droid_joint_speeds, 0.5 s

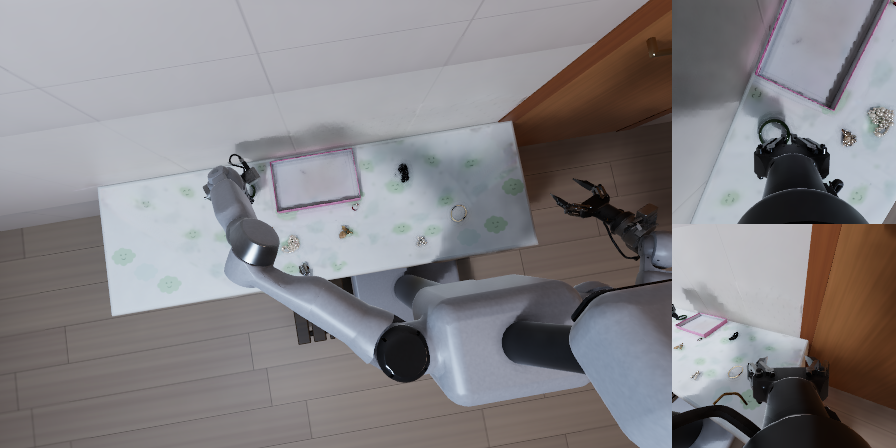R joints -120 58 82 114 31 -20 -51, 288 -438 231, 71 33 -62, 40 -92 -3, 88. L joints 157 41 -60 -48 -55 0 44, 456 577 22, 0 0 -100, -91 -42 -1, 9. Camera 212 297 1284, 8 -2 -100, -17 -99 0

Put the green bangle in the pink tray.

[0.00, 0.00, 0.00, 0.00, 0.00, 0.00, 0.00, 0.00, -0.17, -0.07, 0.05, -0.14, 0.06, 0.06, 0.03, 0.95]
